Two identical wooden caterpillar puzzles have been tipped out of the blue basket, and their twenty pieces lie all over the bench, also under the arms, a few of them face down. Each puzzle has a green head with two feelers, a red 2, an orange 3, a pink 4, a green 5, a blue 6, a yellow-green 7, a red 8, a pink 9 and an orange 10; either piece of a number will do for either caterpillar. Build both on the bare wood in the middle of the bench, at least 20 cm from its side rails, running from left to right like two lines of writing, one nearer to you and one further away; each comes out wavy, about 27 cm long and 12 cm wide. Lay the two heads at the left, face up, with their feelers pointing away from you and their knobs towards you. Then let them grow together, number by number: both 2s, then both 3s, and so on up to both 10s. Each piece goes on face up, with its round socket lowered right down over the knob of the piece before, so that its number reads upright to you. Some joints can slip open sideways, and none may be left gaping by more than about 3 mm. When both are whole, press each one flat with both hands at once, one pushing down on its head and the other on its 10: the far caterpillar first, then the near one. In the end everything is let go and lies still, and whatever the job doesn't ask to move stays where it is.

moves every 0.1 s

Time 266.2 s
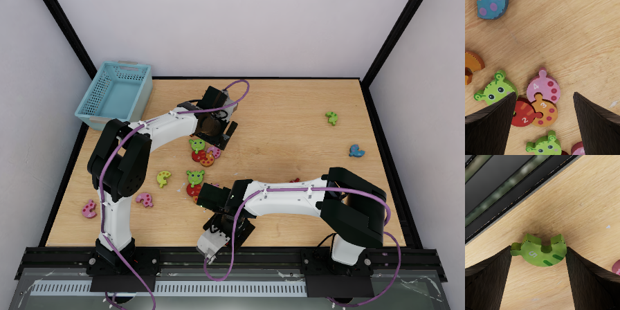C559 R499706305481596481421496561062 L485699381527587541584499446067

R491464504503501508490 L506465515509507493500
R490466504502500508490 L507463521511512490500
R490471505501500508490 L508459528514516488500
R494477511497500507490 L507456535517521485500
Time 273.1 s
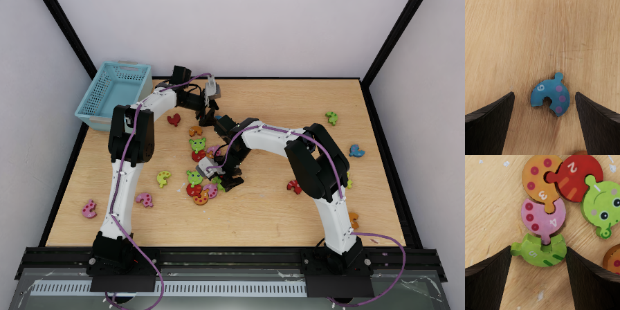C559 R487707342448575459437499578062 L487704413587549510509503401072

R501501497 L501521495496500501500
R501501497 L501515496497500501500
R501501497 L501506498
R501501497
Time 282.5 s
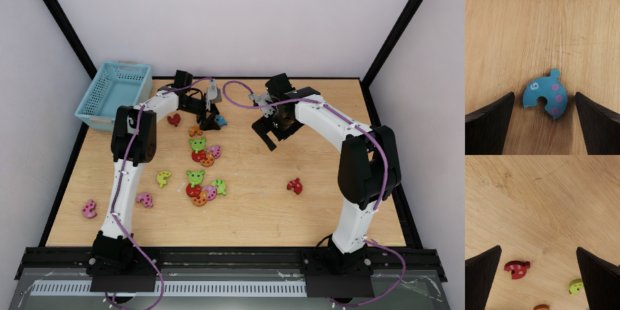C559 R538689376490595531577488563089 L487709412586550508509500400072

R504490517508504498500
R504490516507503498500
R504490516507502498500
R503491514506502498500
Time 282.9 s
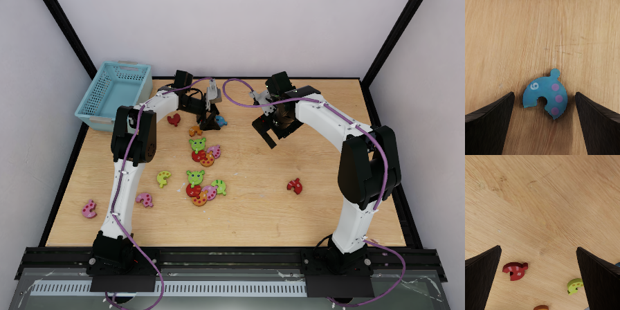C559 R538687378491593534578485561089 L487709412586550508509500400072

R502495510505501499500
R502498505
R502500502
hold
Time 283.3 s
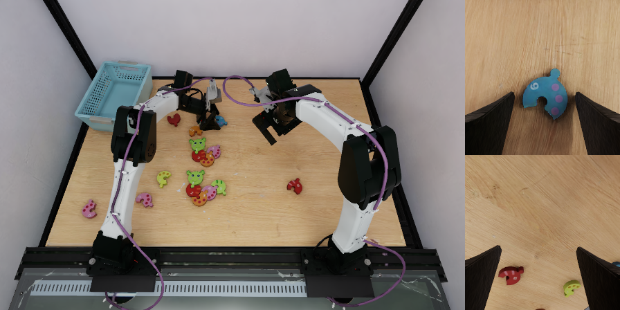C559 R538686381492592538578482559089 L487709412586550508509500400072

R501502498
R500501498
R499502498
R499501498
R499502497
R499502497
R499502498
R499501498
R508502503500508499500
R517503508502515499500
R525503513504522498500
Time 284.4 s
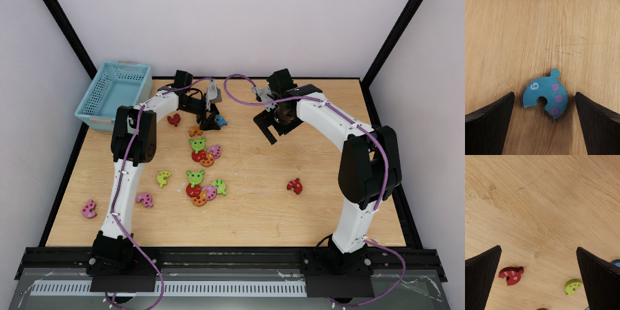C559 R539686381493592539580482557089 L487709412586550508509500400072

R531504518505527497500
R532505519506529497500
R531507520506529497500
R530506521507530497500
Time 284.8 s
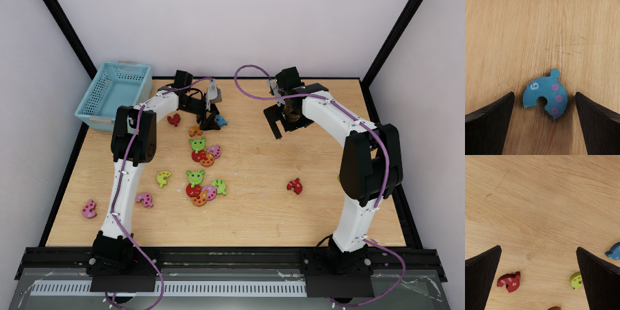C559 R549687385507590543592477533089 L487709412586550508509500400072

R531504523509530497500
R531502525510530498500
R531500526512530498500
R530500527513529498500
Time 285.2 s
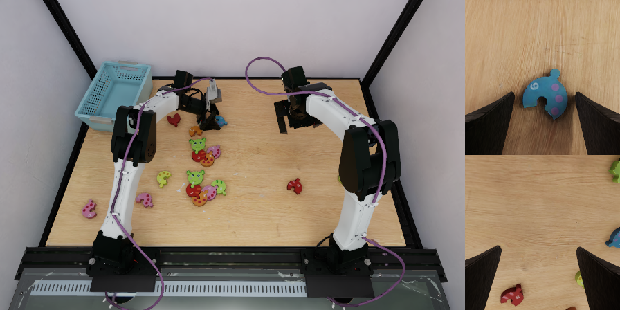C559 R558689390520587545596474506089 L487709412586550508509500400072

R530500526513529497500
R531501526514529497500
R531501526514529497500
R533501525515529497500
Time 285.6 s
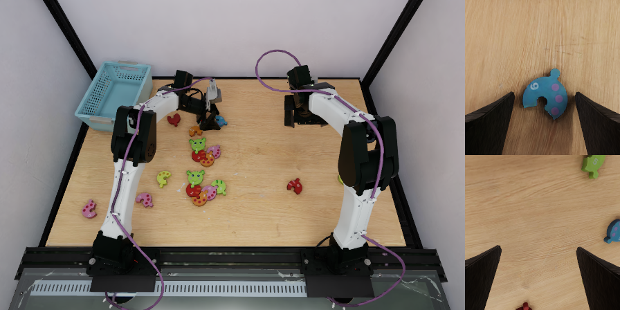C559 R565690395533582547594473480089 L487709412586550508509500400072

R533501525515529497500
R533501525516529496500
R533501525516529496500
R533503524517528495500
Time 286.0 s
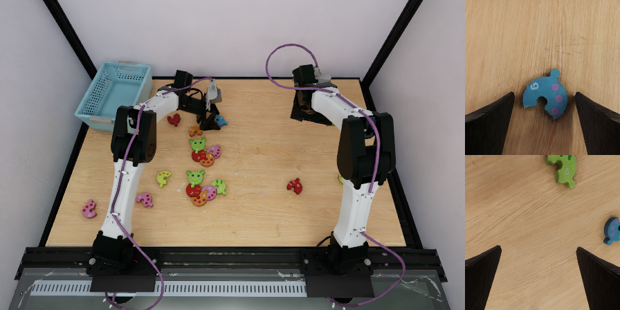C559 R574692401546576546586475455089 L487709412586550508509500400072

R534504524517528495500
R534503523517528495500
R534502524518528495500
R534501522518527494500
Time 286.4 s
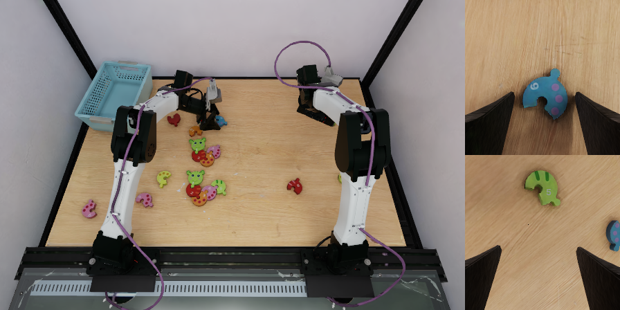C559 R581695406557570543574480436089 L487709412586550508509500400072

R534501521518526494500
R532500519517523494500
R530500517516522494500
R523498512512516494500
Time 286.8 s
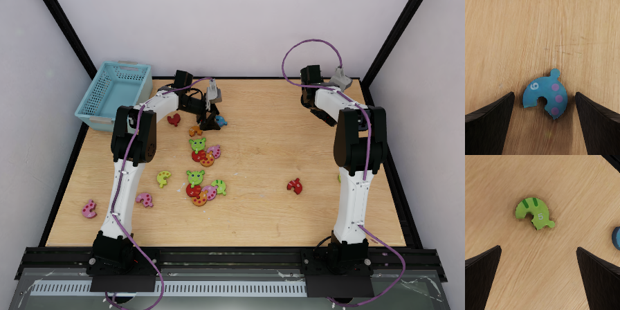C559 R589697411568562539557489419089 L487709412586550508509500400072

R520497511511514495500
R518497509510513495500
R516497509508511495500
R517499508508511495500
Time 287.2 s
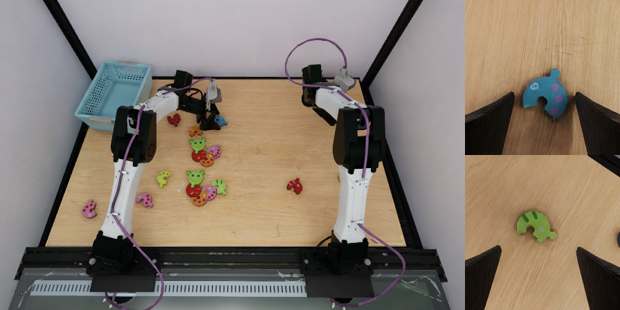C559 R592697414572558538550494414089 L487709412586550508509500400072

R517500507507510495500
R515499506506509495500
R516499507506509495500
R516499507506510495500
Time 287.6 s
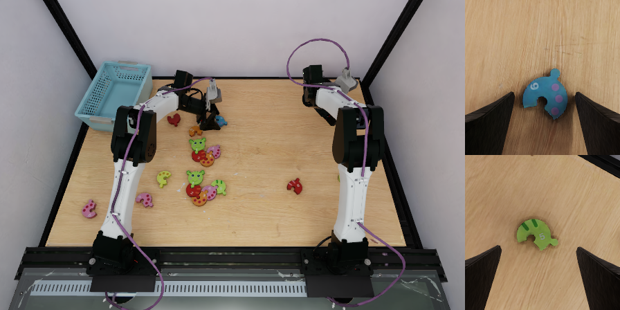C559 R594697415574556537545498411089 L487709412586550508509500400072

R515499506506509495500
R514500505505508495500
R512500502503507495500
R510499502502506496500
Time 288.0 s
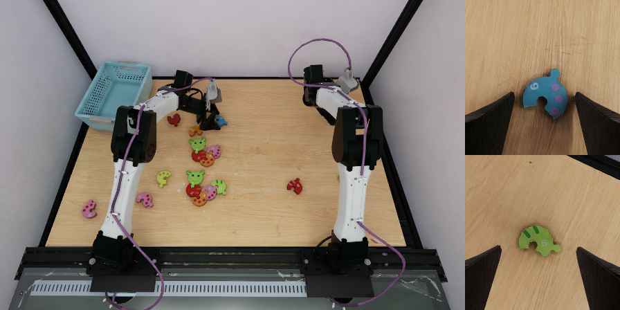C559 R596698416576554535542501409089 L487709412586550508509500400072

R509499502502505496500
R509499500501504496500
R509499499500504496500
R509499499500504496500
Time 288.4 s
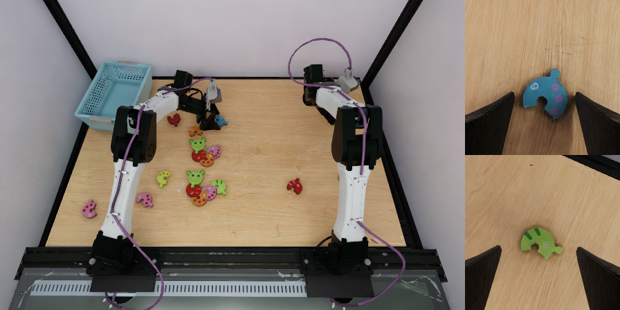C559 R596697417577553535540502409089 L487709412586550508509500400072

R508500499500503496500
R505500498499502497500
R503500498
hold
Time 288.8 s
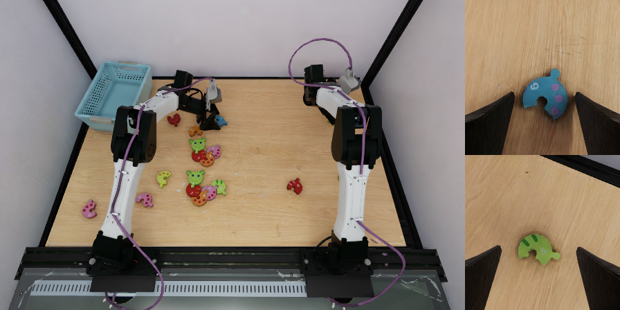C559 R598697417580550533538501408089 L487709412586550508509500400072

hold
hold
hold
R499510500
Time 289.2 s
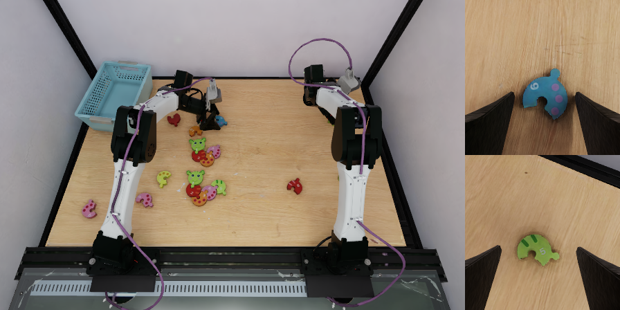C559 R598697417580550533538500407089 L487709412586550508509500400072

R499517501500500501500
R499520501
R499522501
R499519501
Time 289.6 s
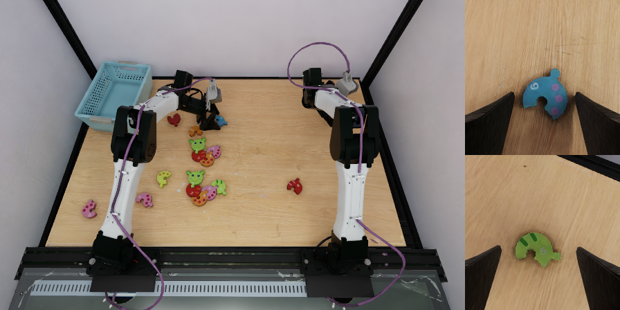C559 R598701417580551532538499407089 L487709412586550508509500400072

R499515500
R499515499
R499517498
R499517497
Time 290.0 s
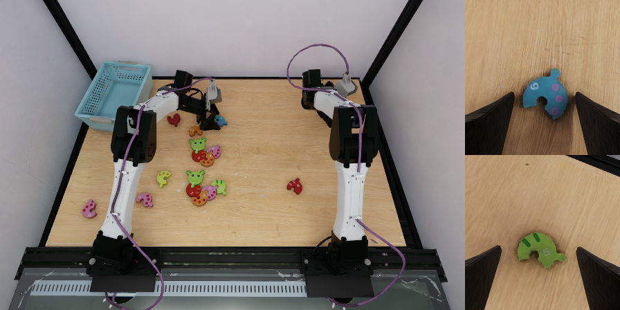C559 R598703418580550533538501407089 L487709412586550508509500400072

R500517497
R500517497
R499515497
R500515496
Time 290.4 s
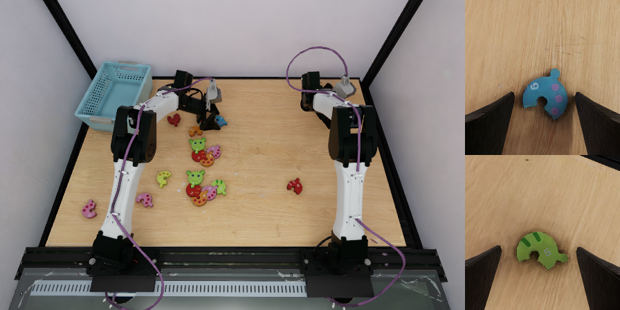C559 R598705418580550533538501407089 L487709412586550508509500400072

R500513496
R500511496
R499510496
R500509496
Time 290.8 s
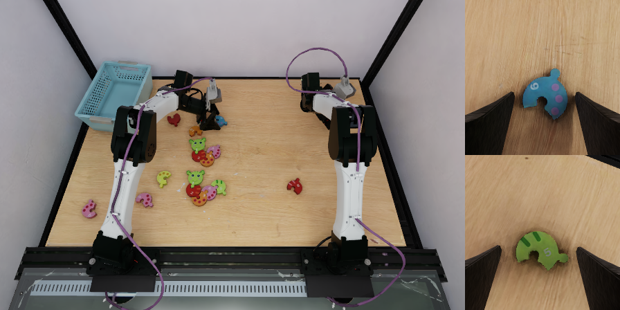C559 R598706418580550533538501407089 L487709412586550508509500400072

R500509496
R499509496
R500508496
R499505498
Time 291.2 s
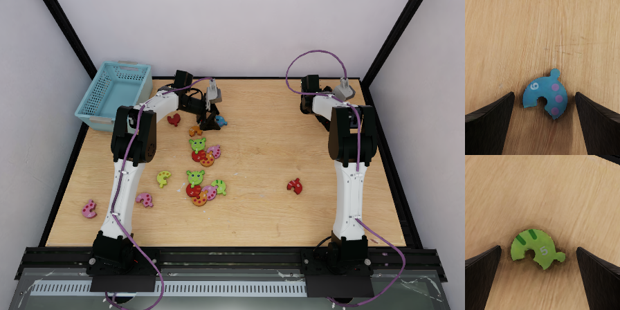C559 R598708417580550533538500407089 L487709412586550508509500400072

R499502500
hold
hold
hold
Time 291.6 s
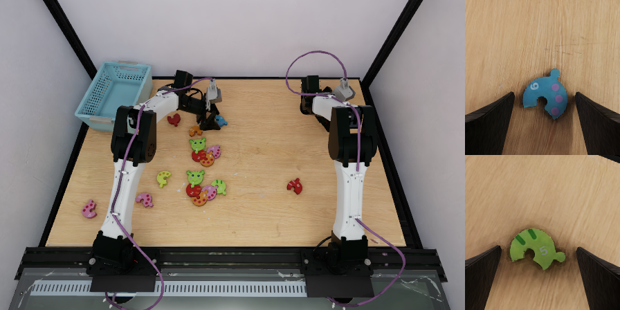C559 R598709417580550533538501407089 L487709412586550508509500400072

hold
R499500500500500501460 L500501500500500500464
R499500500500500501460 L500501500500500500464
R499500500500500501471 L500500500500500500475
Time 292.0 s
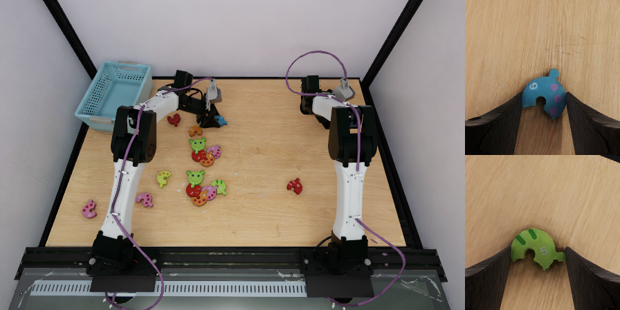C559 R598709417580550533537501407061 L487709412586550508509500400050

R499500500500499500488 L500500500500500500488
R499500500499499500488 L500500500500500500488
R500500500499499500488 L500500500500500500488
L500501499
hold
R499490500501500501490 L500491500
R499480501502500501490 L500483500502500500490
R499460503505500501490 L501462502505500499490
R499440505508500501490 L502442505508500498490
R497435506509499501490 L502435505509500498490
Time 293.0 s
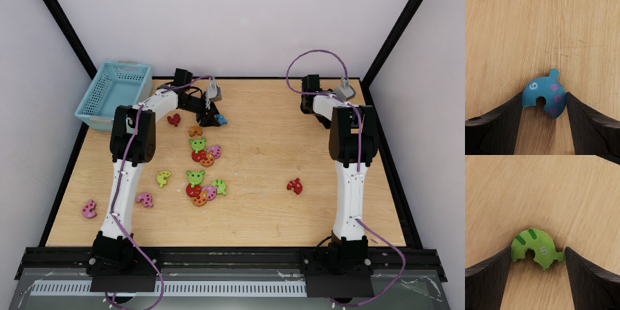C559 R598706416579551533538501407061 L487705412586550509509501400050

R495434507511499501490 L501435506510500498490
R481447503508496503490 L494449503510499498490
R468463498503493504490 L487465498508497499490
R458471492499491505490 L477476488504496500490
